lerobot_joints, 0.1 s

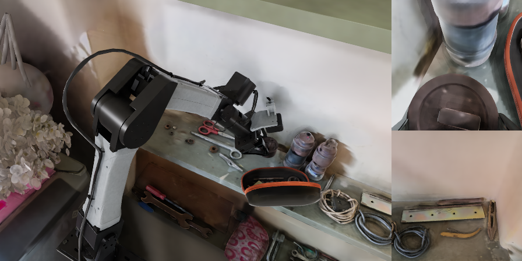R joints -18 52 66 -48 -16 -9, 276 -353 761, 84 1 -54, 0 -100 -2, 98. L joints -16 115 74 -14 31 40, 440 94 518, 34 -63 -70, -91 -42 -6, 54. Camera -118 8 1149, 60 32 -74, 48 -88 1
{"right_j1.pos": -17.9, "right_j2.pos": 51.7, "right_j3.pos": 65.6, "right_j4.pos": -47.9, "right_j5.pos": -15.9, "right_j6.pos": -9.3, "right_grip.pos": 100, "left_j1.pos": -15.9, "left_j2.pos": 114.5, "left_j3.pos": 74.2, "left_j4.pos": -13.8, "left_j5.pos": 30.9, "left_j6.pos": 40.4, "left_grip.pos": 55}

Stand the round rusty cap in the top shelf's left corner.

{"right_j1.pos": -17.9, "right_j2.pos": 51.7, "right_j3.pos": 65.6, "right_j4.pos": -47.9, "right_j5.pos": -15.9, "right_j6.pos": -9.3, "right_grip.pos": 100, "left_j1.pos": -11.8, "left_j2.pos": 109.6, "left_j3.pos": 68.6, "left_j4.pos": -10.6, "left_j5.pos": 29.0, "left_j6.pos": 36.6, "left_grip.pos": 13}
